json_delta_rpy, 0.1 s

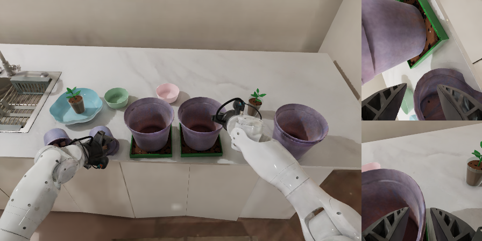R 669 -205 171, 83 3 -56, -7 -98 -16, 25. L 580 242 108, 71 -37 -60, -44 44 -79, 38. Camera 3 1 877, 67 -3 -74, -3 -100 2

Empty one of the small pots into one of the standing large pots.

{"right": {"position": {"x": -4.1, "y": -2.5, "z": 12.7}, "grip": 0.34}, "left": {"position": {"x": 6.2, "y": 1.0, "z": -1.9}, "rotation": {"roll": -0.2, "pitch": 0.0, "yaw": 0.0}, "grip": 0.41}}
